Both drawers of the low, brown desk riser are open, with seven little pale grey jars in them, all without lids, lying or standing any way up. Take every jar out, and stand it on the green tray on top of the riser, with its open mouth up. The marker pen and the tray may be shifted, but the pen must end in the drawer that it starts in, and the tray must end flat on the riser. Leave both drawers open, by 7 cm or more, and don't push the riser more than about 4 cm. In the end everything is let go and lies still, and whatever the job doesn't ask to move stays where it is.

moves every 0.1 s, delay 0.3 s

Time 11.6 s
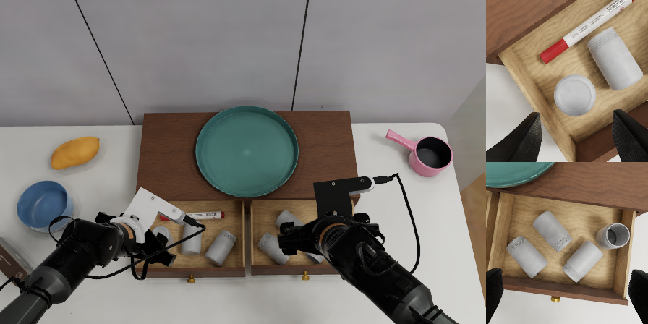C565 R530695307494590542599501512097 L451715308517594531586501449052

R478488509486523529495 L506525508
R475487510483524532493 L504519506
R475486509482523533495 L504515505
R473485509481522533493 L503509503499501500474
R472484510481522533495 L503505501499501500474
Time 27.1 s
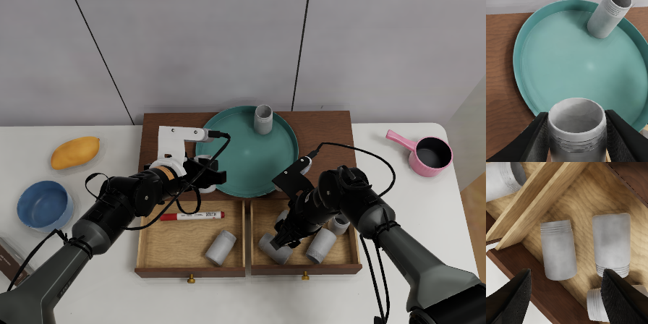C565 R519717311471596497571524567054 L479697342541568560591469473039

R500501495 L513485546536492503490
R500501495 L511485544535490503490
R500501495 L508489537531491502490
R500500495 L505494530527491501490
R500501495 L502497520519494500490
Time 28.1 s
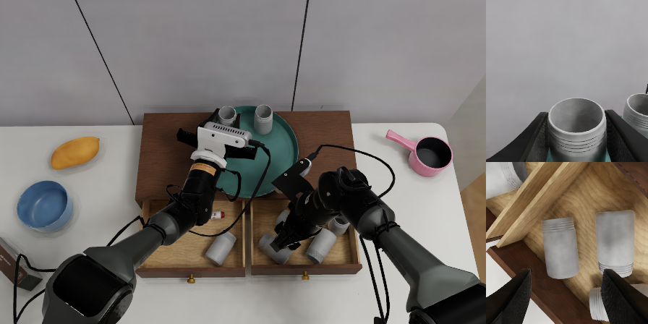C565 R519718310471596496570524567054 L489700370527514595596500472039

R500500495 L497491502503499499490
R500500495 L497491502503499499490
R500501495 L497491502503499499490
R500501495 L497491502503499499490
R500500495 L497491502503499499490
R500500495 L497492501503499499490
R500501495 L498494501
R500500495 L498495501
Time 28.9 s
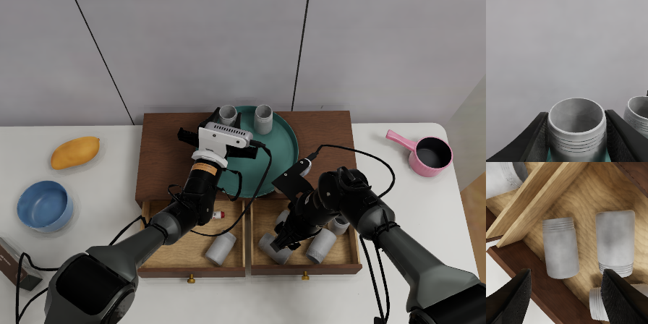C565 R519718310471596496570524567054 L489700370527512596596501473039

R500500495 L499497501
R500500495 L499497501
R500501495 L499497501
R500500495 L499498501
R500500496 L499498500
R500500496 L499498500
R500500496 L499498501
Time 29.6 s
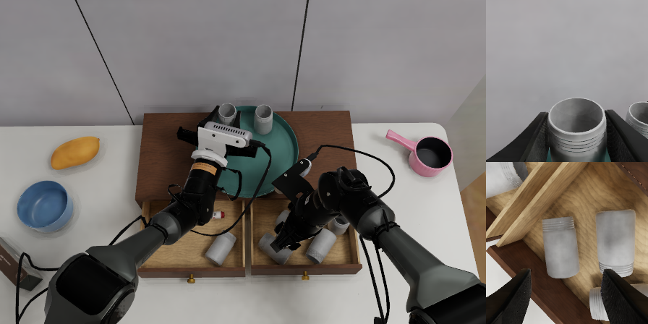C565 R519718310471596496570524567054 L489699370527510596596501473039

R500500497 L499498501
R500499497 L499498500
R500499497 L499498500
R500499497 L499498500
R500499497 L499498500
R500499497 L499498500
R500500497 L499498500
R500500497
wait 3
R497510498 L500502504
R494520497498500500500 L502506508
R489534496 L503513513
R486545497 L503523516
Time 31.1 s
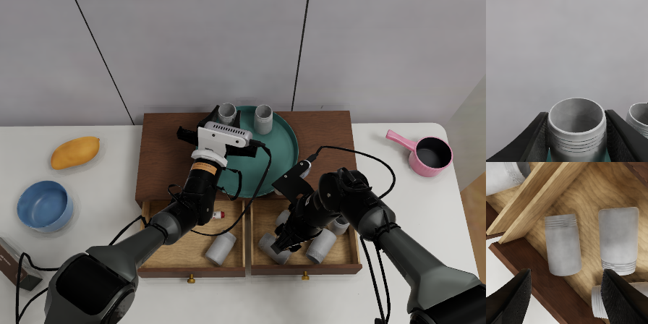C565 R519718309471596495570525567054 L489698370527510596596501473039

R486545498 L502528514
R488540500 L500528510
R491530502 L500523506
R493523503 L500518504
R496515501501500500496 L500511503500500500517
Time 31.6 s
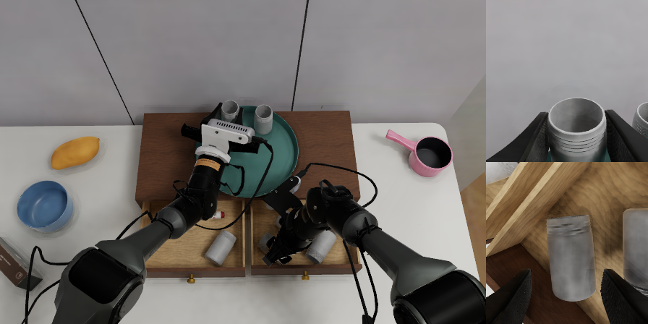C565 R515731305471595491569527567054 L490703375527509596596500473039

R498510500 L500506502500499500517
R500507500 L500504502500499500511
R500506500 L499505501
R500506500 L499506501
R501506499 L498507501
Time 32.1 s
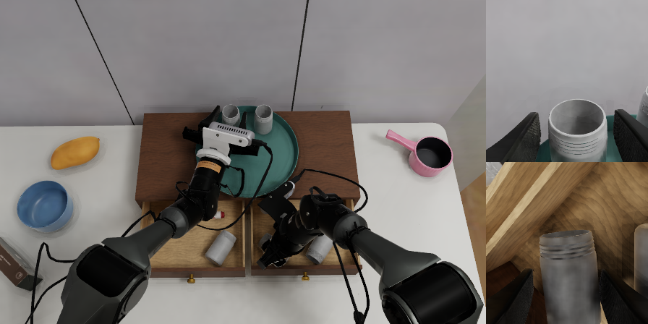C565 R512736306470595493569526567051 L490707376527509596596500473054

R501506500500500499475 L499508501
R500506500500500499475 L499508501
R500506500500500499485 L498508501
R500506501500500499485 L498508501
R501506501500500499485 L498508501
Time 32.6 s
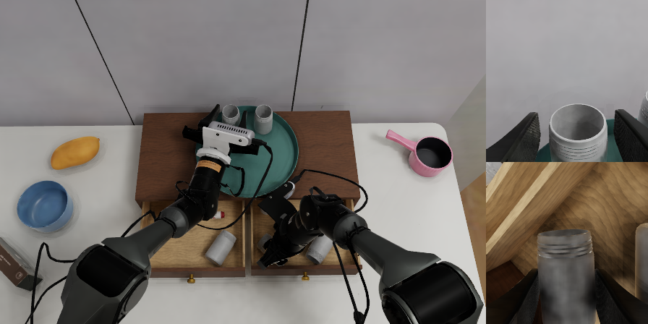C565 R512737306470595493569527567041 L490707376527508596596500473054

R501506501 L498502496
R501506501 L497497490497500500500
R501506501 L497495478491501499500
R501506501 L498492468485502497500
R501505501 L502491455476504494500
R500505501 L505493446469506492500
R500494505501500500490 L505496442465508490500
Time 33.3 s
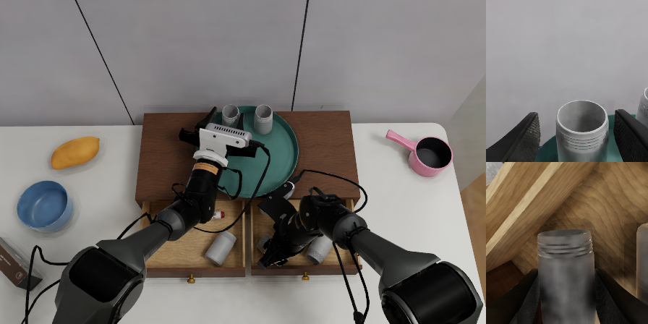C565 R512737305470595493569527567041 L489705373526510596597500474054

R500482509 L505498442463509488500
R499462514504497506490 L505500444463510486500
R498443518506494511490 L504501445463510485500
R496431516513488519490 L504501447464511484506
R493427513518484525490 L505500447464513483506
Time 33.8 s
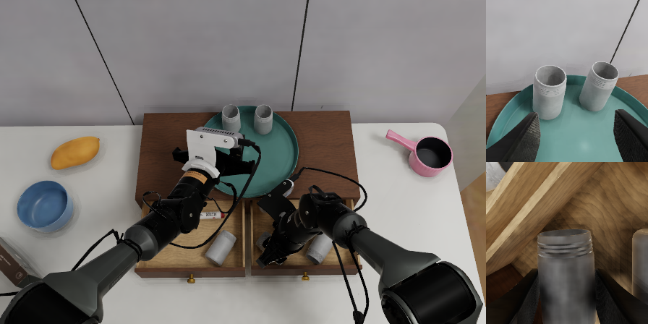C565 R512735307470595494569526568041 L490697352537542583592475471054

R491437509520484524490 L507498447465515482506
R491448505520486522490 L509496447466517481500
R493464502516490515490 L510496449467517480505
R495474501512493511490 L511495451468517480500
R498483502507497506490 L510494458472516481500
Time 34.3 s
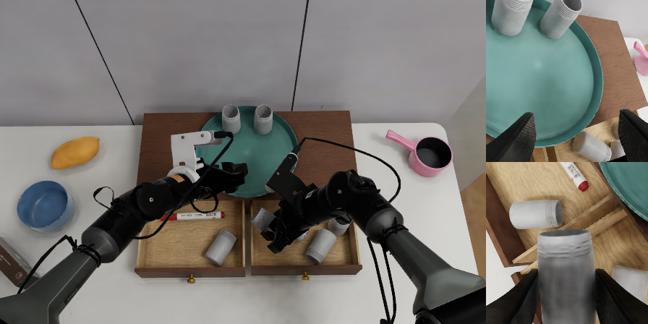C565 R509712313446584503548527583041 L491695333559563551579442479061

R500488502504499504490 L509494463476515483500
R501490502502501502490 L508497472482512487500
R502491502 L506498478487509490500
R502492502 L505498486492506494500
R502492502 L504498491495504496500
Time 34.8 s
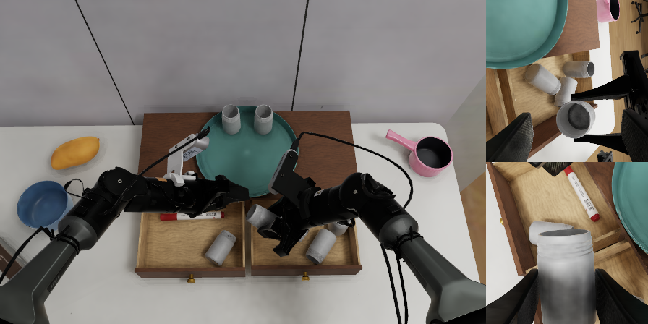C565 R506706312437577507537523590041 L493693319580558516559420494065

R502492502 L503500493497504497500
R502492502 L503500495497503498500
R502492502 L503499495497503498500
R502492502 L503499495498503498500
R502494502 L503500494498503498500
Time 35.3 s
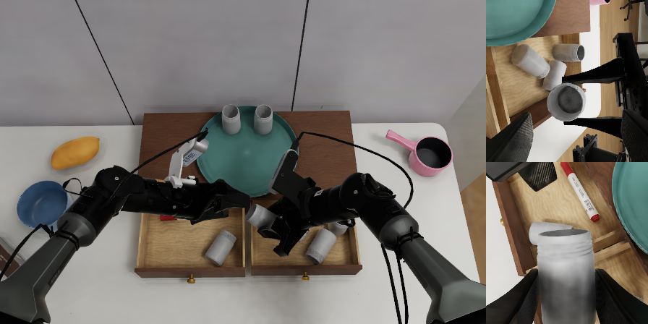C565 R506706312437577507537523590041 L494692315583555509555417497065

R501496501 L502500494497503498500
R500498501 L502500494497503498500
L502500494498503498500
L502501494498503498500
L502501494498503498500
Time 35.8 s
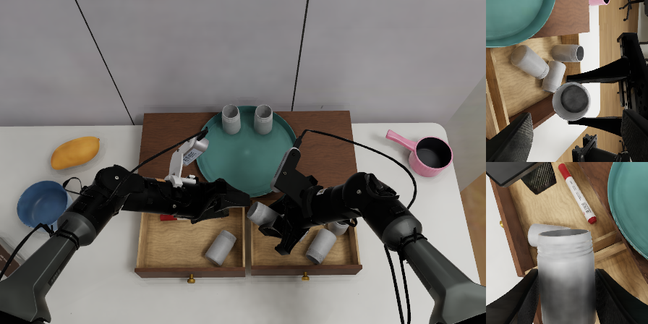C565 R507704313436576508538522590041 L494692316583554509555416497065

L503500494498503498500
L503501494497503498500
L502501494497503498500
L502500494497503498500
L502500494497503498500
L503500494497503498500
L503500494497502498500
L503500494497502498500
L503500494497502498500
L502500495498502498500
L502500495498502498500
L502501495498502499500
L502501495498503499500
L502501495498503499500
L506507494498502499500
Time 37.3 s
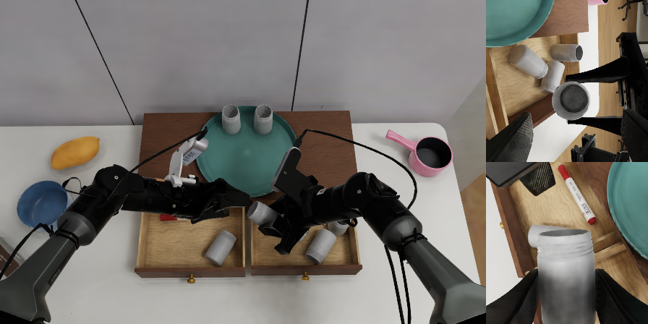C565 R507704313436576509538522590041 L494692316584554509554416497065

L511512493498501499500
L519518494499500498500
L527524494499499499500
L528523495
L525519497
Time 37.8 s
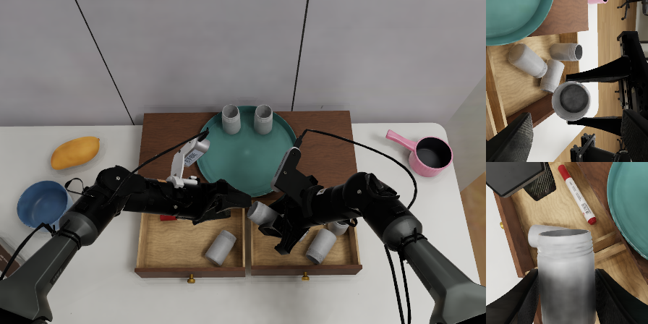C565 R507704313436576509538522590041 L495693315584553508554416498065

L519513498500500499489
L516509500501500499489
L511504500501501499465
L507502499500501499471
L504501499500501499484
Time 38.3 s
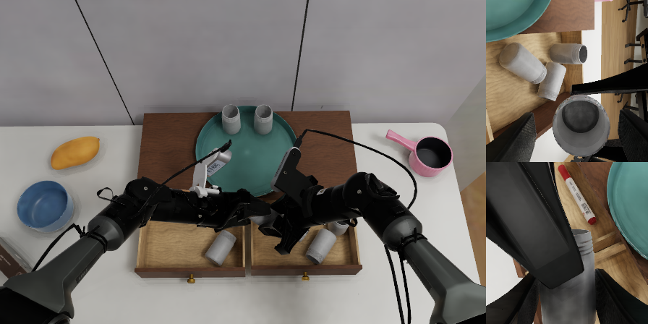C565 R507704313436576509538522590041 L504700314584553509554416499058

L503502499500501499487
L503502499500501499487
L503502499500501500487
R500499500500500500525 L503502498
R500499500500500500525 L503502499
R500499500500500500518 L503502498
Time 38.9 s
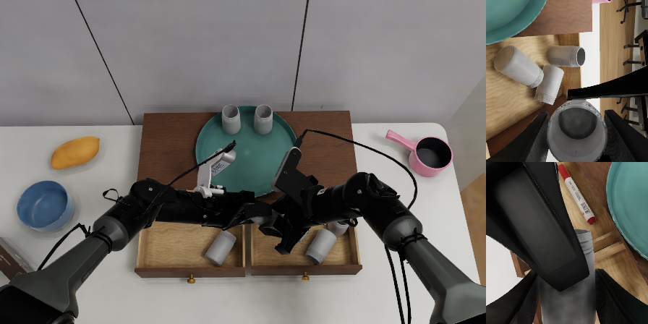C565 R507704313436576509539522590041 L506700315584553510553415499039

L503502498
L503501498
L503501498
L503501497
R506496498500499500500 L500496500501503501490
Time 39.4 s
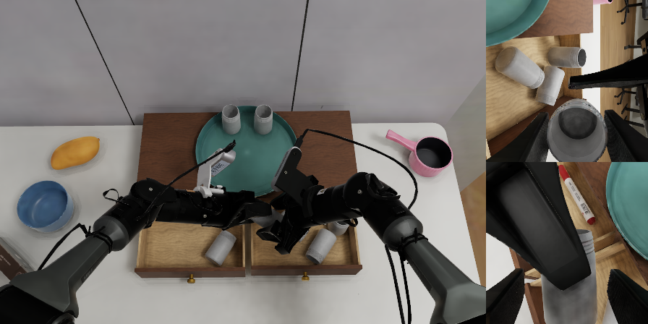C565 R507704313436576509539522589065 L506701315584553510553415499039

R512492497501498499500 L497491503503504502490
R531492498503495496500 L488490516509507509490
R547496499505493493500 L481492526514509514490
R564510503506489490500 L472495538519511521490
R572522505507486488500 L467500544522511527490
R574529507507484487493 L465505546523511531490
R572533508507483487493 L464507547523510533490
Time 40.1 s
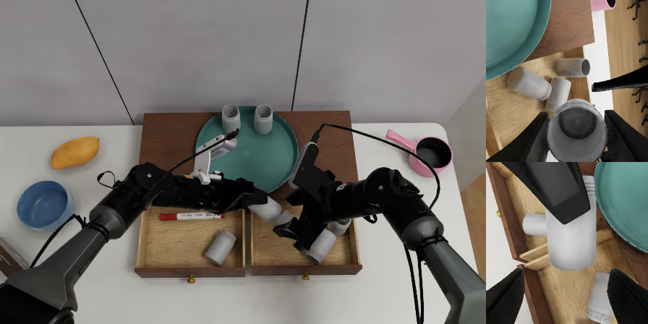C565 R517701314438578510537518591065 L502697322579560513561422485039

R562532507506484489492 L465508547522508534490
R553529505505485491495 L466508547521506534490
R536522502503488494500 L469507542519503531490
R525516500501491496500 L473507535516502528490
R513511498500494498500 L481506524511501520490
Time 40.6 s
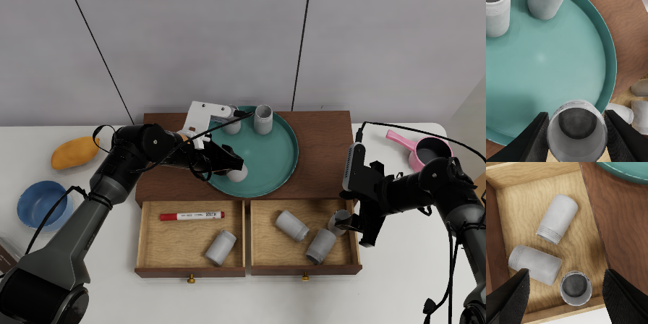C565 R546710320448585510522502597056 L489697343552581528582463455039

R506508497499496498500 L487504517507500514490
R502507496498497499500 L493503508503500508490
R501506496498497499500 L497502502501500505490
R501506496498498499500 L500503498
R501506496498498500500 L501502498
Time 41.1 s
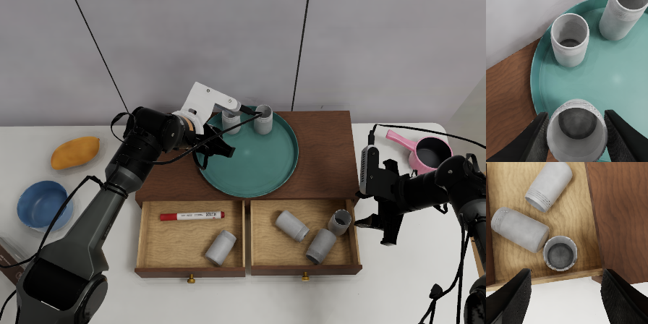C565 R554713321451586510515498599054 L479698356527586543586498450039

R500506495498498500500 L501502498
R500506495498498500500 L500502498
R500506495498498500500 L500503498
R500506495498498500500 L500503498
R500506495498498500500 L500502498
R500506495498498500500 L500502498
R500506495498498500500 L500502498
R500506496 L500502498
R500505496 L500503498
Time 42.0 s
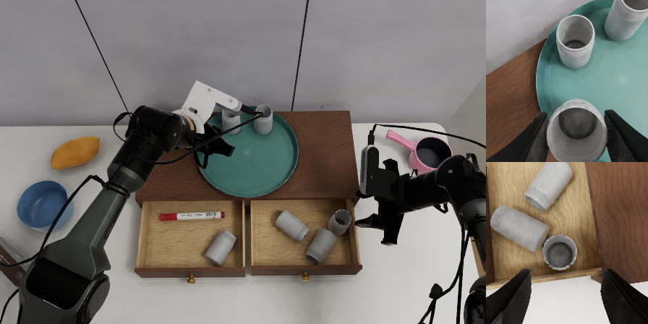C565 R554713321451587510514497599054 L479698356526586544587500450039

R501503497 L501502498
R501502497 L501501499
R501502498
R500502498
R500502498
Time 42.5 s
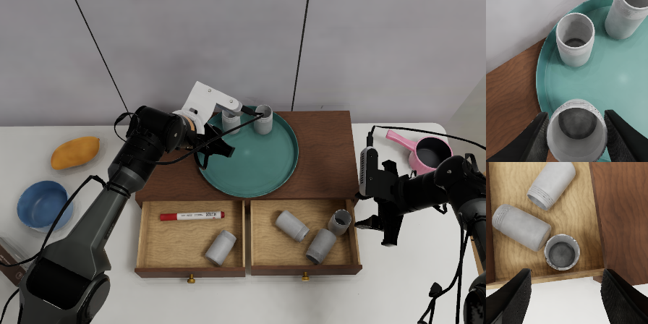C565 R554714321451587508513498599054 L479698356525586544586500450039

R500502498
R500502498
R500502498
R500502498
R500501498
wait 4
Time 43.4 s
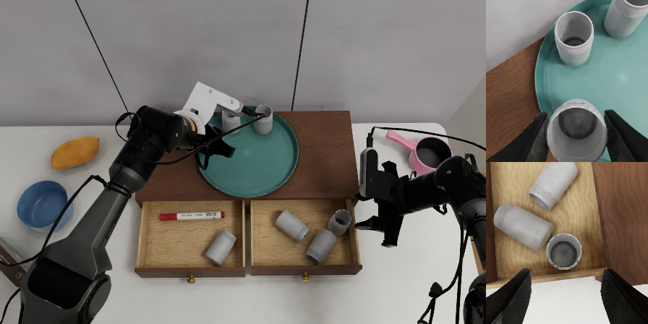C565 R554714320451587508513499599054 L479698356525587543586501450039

R496506500 L503507503
R492512500 L505514507
R487521502 L505523507
R482526505 L504529506
R481525507 L503525505
R483522507 L502521503
R487516507502501500495 L501512502501501499516
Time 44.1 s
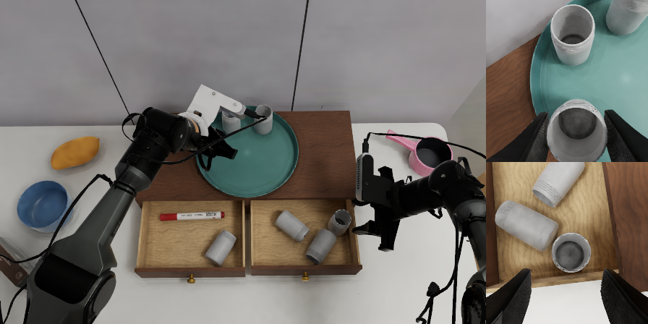C565 R552719319451587505512501599054 L480703357524587542586501450039

R490512506502501500495 L501505502501501499516
R493506506502501500474 L500502502501501500512
R495503505502501501476 L500502501
R496500504501501501487 L500502501
R497500504501501501487 L500502501
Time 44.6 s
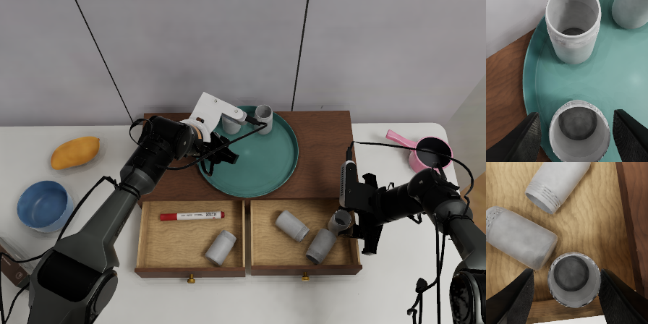C565 R547727319452587505512501599045 L480709357524587543586501450053

R497500504501501500487 L500502501
R497500504 L499492497
R497500504 L497481494
R496489505 L494469480498500499500
R495478506502501501490 L491458467496500499500
R493459508502502501490 L492468447491501499500
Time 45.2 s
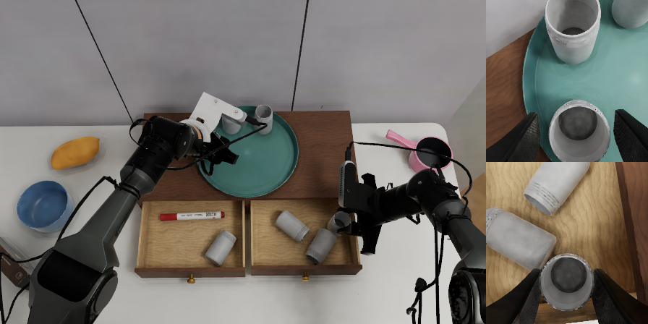C565 R547728320451587506512500599039 L480709357524587543586501449054

R491443508 L495483432486502499500
R487432514501506497490 L499507425483502499500
R483428518499510495490 L502522424482502499500
R476444527497518493490 L504533428482502500500
R472461534496524492490 L505538432483501501500
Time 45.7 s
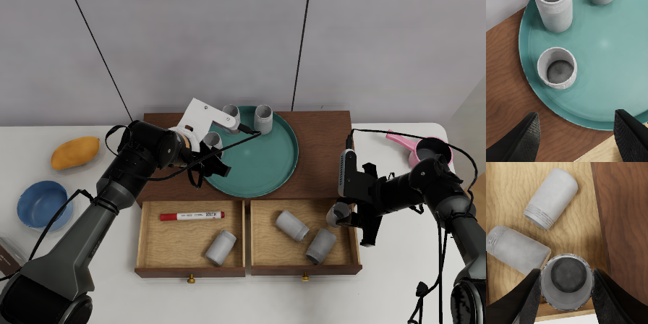C565 R545716322451587507514500599039 L477697341525590535585497448054

R461474539497527494490 L506536443486501501500
R453481542498528496490 L505532452488500501500
R445483541501527499490 L504523467491500500500
R442483540503527501490 L503515477494499500500
R441485539505527504490 L503506488497499499500
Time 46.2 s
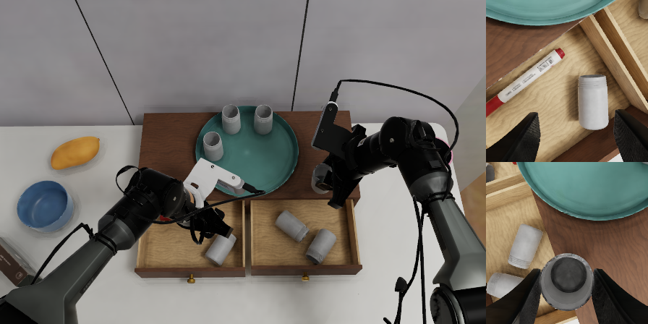C565 R532698335463591515539500592039 L478712313522597511584487447054

R442486540506527506490 L503501494
R449493536507524508490 L502499497
R457500532507521508490 L502498497
R474505522506514506490 L502498497
R485506516505509504490 L502498497
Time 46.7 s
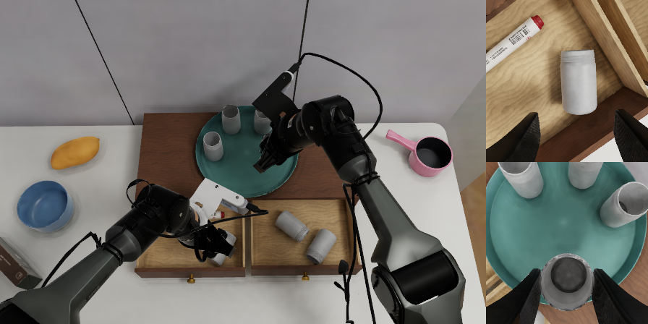C565 R508696350469591529568500573039 L479717306521598505584485447054

R494499510505504503490 L502498497
R497495507504502502490 L501498497
R498493505504501502490 L501498498
R498491505504501502490
R498491505504501501490
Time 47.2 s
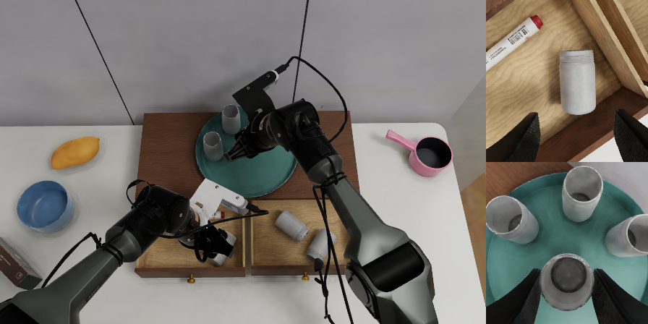C565 R499700355471589536579501561039 L479717306522598505584484448054

R498489505504500501490
R498489505504500502490
R498489504504500502490
R498489504503501502490
R498489504503501502490
R498489505503501502490
R497489504503500502490
R498490504503500501490
R498491503503500501490
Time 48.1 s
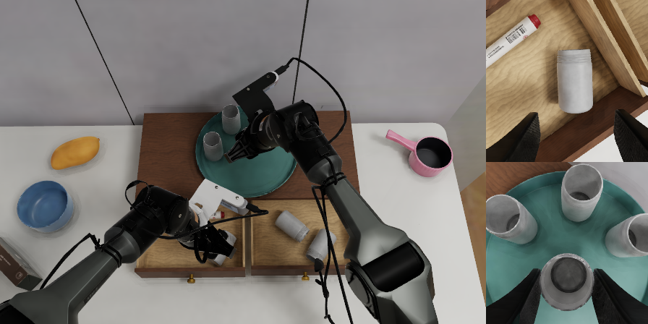C565 R499701356471589536579501561039 L479717306522597505584483448054

R498491503503501501490
R498492503503501501490
R498491503503500501490
R498491503503500501490
R498491503503500501490
R498492503503501502490
R498492503503501502490
R498491503503500502490
R498489504503500502490
R498488504503500502490
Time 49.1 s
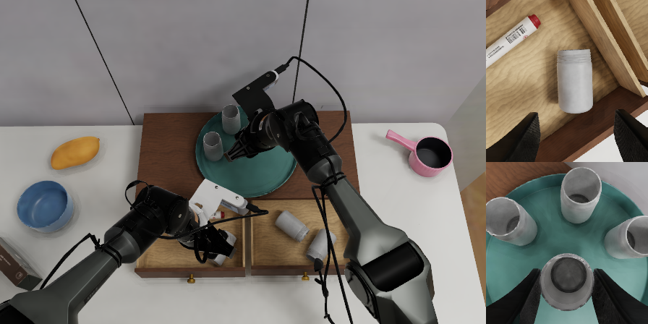C565 R499701356471588536579501561039 L479717306522597505584483448054

R498488504504501502490
R498490504503501501490
R498490503503500501490
R498490503503500502490
R498490503503500501490
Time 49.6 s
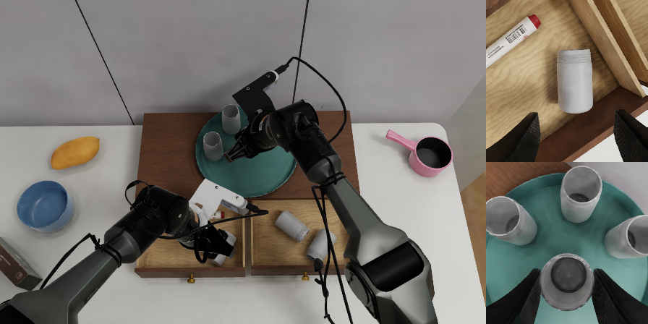C565 R499701356471588536579501561039 L479717306522597505584483448054

R498490503503501502490
R496497505503501502490 L502511500
R494505507503500501490 L505521500499500500500
R494511508503500501490 L509536501
R494516507503500501490 L512547501498502501500
R495514506503500502490 L511547501
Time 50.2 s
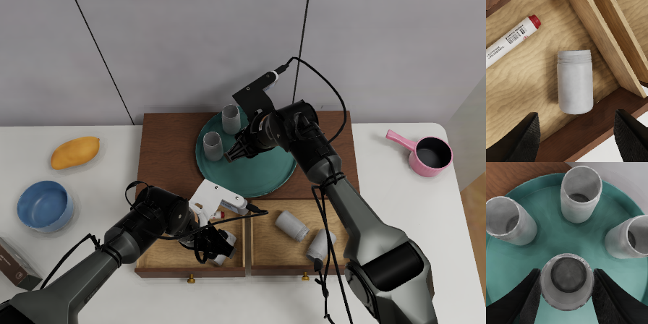C565 R499701356471588537579501561039 L480718306523597506584483449054

R495509506504500502490 L510541500
R496501505504500502516 L507531500
R497498504503500501516 L506524500
R498497502502499501512 L503516499500501501493
R497494503503499501500 L501510499500501501493
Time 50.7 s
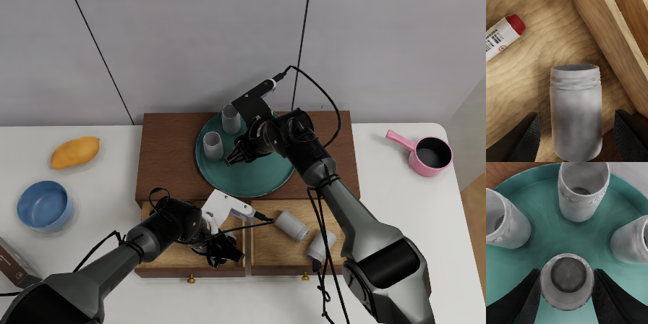C565 R498709357471588537580501561041 L483733306523597504584483449054

R497494503503500501500 L500506498500501501495
R497493503503500501500 L500505498
R497493504503500502500 L500506498
R497493504503500502500 L500505498
R499482500503500502500 L499505498499501501479
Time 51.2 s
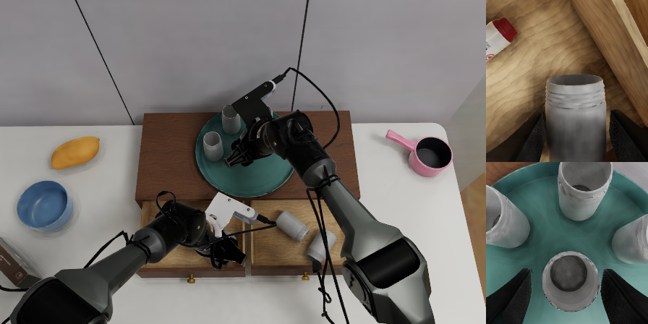C565 R499710357471588537579500561054 L484736307523597505584483449048

R502472497503500502500 L499505498499501501479
R512460488500500505500 L499505498499501501487
R521452479497500507500 L499505498499501501487
R533454468493500512500 L499494499499501500487
R543459462489501516500 L500482501500502499490
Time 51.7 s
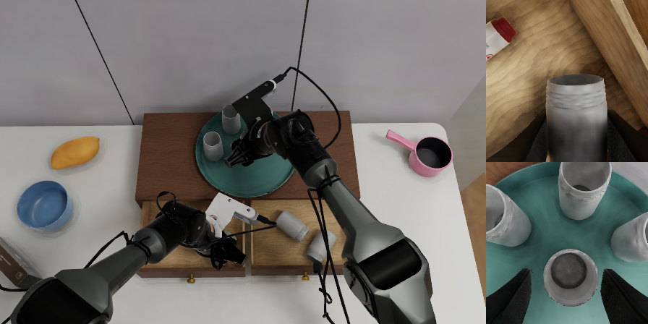C565 R499707356471588537579501561054 L485736307523597505584483448040

R541468458487504522500 L497463506501503495490
R535474457487506526500 L496444513503504491490
R509475462487510531506 L494430523508508484490
R488473468486514534506 L493424529512511480490
R462471475484514534507 L492426531517514478490
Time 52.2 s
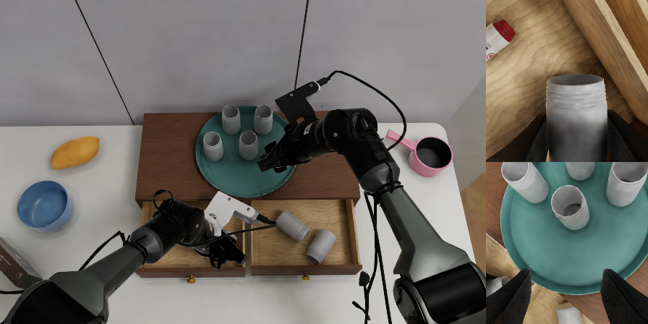C565 R513693342455586524579525556054 L484731307525597505582481447040

R446471480483514533505 L493429532520515477490
R445476488484512527500 L495440528520514480490
R448480492485510522500 L496449525520512483490
R462484497490507515500 L498463517515509488490
R473489500492505511500 L499472512512507492490
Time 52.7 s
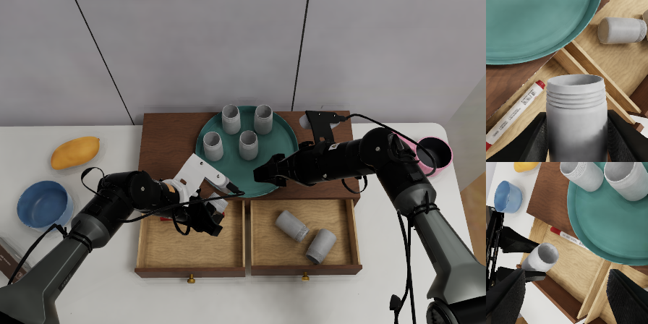C565 R505686329426566515567568531064 L481705319552584517567472431040

R485492502496504506500 L500481506507504495490
R492493504499503504500 L501486503504502497490
R496493505501502502500 L501489501502501498490
R498493505502502502500 L501491501
R498493504 L500491501
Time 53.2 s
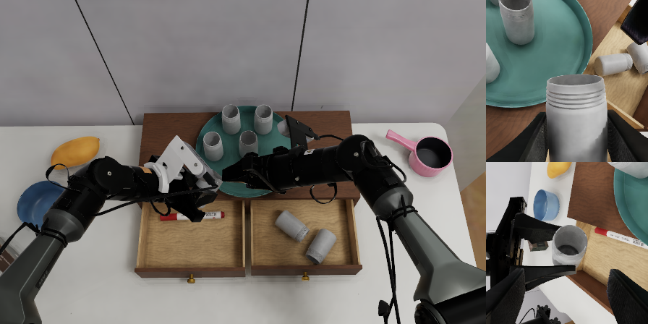C565 R493683326418556511557581515064 L480695325564573524557476421040

R498493504 L500491501
R498493504 L500491501
R498494503 L501491501
R498494503 L501491501
R498494503 L501492500
R498494503 L500493499
R498494503 L500493499
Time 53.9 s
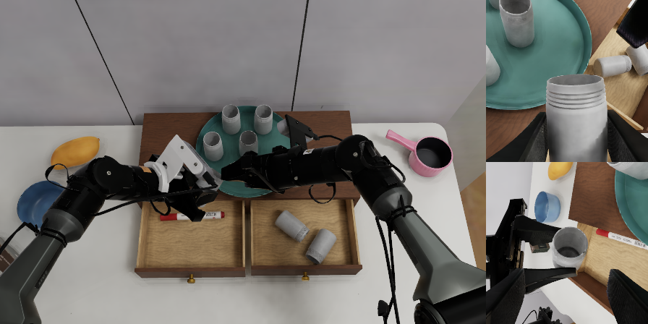C565 R492683326417555512556581514064 L480695325564573525557476421040

R498494503 L500494499
R498494502 L500494500
R499495501 L500495500
R499496501 L500495499
R500496501 L500495499
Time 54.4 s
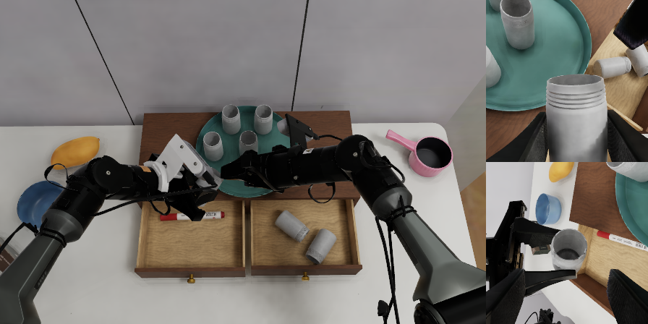C565 R492683327417555513556582514064 L480694325564572525557477421040

R500496500 L500495499
R500496501 L500495500
R500496501 L500495500
R500496500 L501495500
R500496500 L501495500
R500496501 L501495500
R500496501 L500496500
R500496500 L500496500
R500496500 L500497500
R500496500 L500497500
R500496501 L500497500
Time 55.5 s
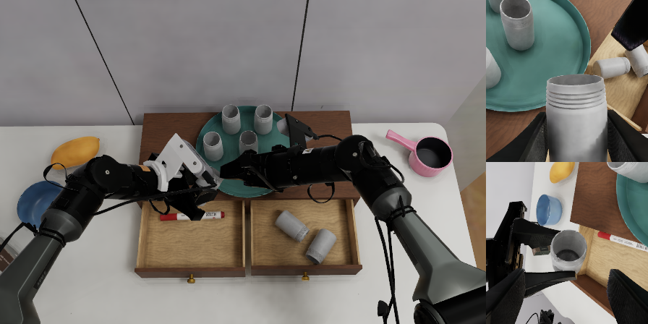C565 R492683327417554513556582514064 L480694325565572525557476421040

R495500503 L500497500
R490504505500499501500 L500497500
R480510507 L500497500
R474517508499499501500 L500498500
R473517507
R476515507
R482511505500500500489
R486507505500500500489
